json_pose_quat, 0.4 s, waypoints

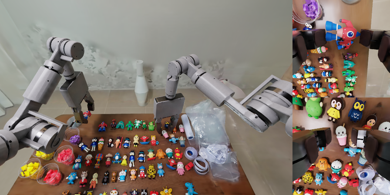R 568 -114 46, 0 0 -100, 23 -97 0, 60. L 615 363 131, 0 0 -100, 99 -14 0, 66. Base. Camera 60 1 801, 73 0 -68, 0 -100 -1
{"right": {"position": [0.568, -0.114, 0.046], "rotation": [0.000, 0.993, 0.114, 0.000], "gripper": 0.060}, "left": {"position": [0.615, 0.363, 0.131], "rotation": [0.001, -0.754, -0.656, -0.002], "gripper": 0.066}, "base": [0.000, 0.000, 0.000]}

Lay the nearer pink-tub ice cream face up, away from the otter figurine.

{"right": {"position": [0.568, -0.114, 0.042], "gripper": 0.062}, "left": {"gripper": 0.060}}
